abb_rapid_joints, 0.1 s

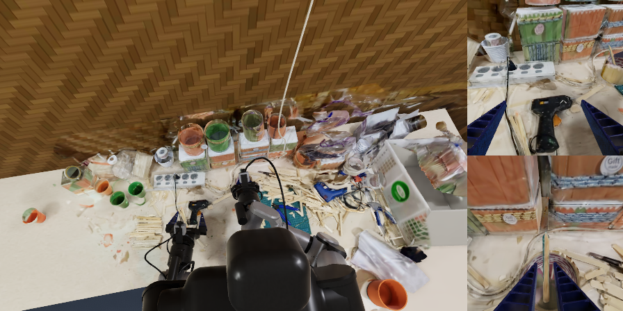R joints -32 -18 51 -93 20 62 -25, 485 -34 77, 83 9 -56, 10 -99 0, 23. L joints 32 15 -13 -116 13 1 94, 335 210 104, 95 -15 -28, -15 -99 2, 103. Camera 53 30 1275, 42 -3 -91, -9 -100 -1
T_ROB_R: MoveAbsJ [-32.0,-17.6,51.0,-92.5,19.5,61.7,-25.1], vmax, fine, tool0;
T_ROB_R: g_MoveTo 23.4;
T_ROB_L: MoveAbsJ [32.0,15.5,-12.7,-116.2,13.3,1.3,94.4], vmax, fine, tool0;
T_ROB_L: g_MoveTo 103.4;

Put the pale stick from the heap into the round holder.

T_ROB_R: MoveAbsJ [-31.7,-17.0,50.3,-94.2,18.9,64.5,-25.0], vmax, fine, tool0;
T_ROB_R: g_MoveTo 24.3;
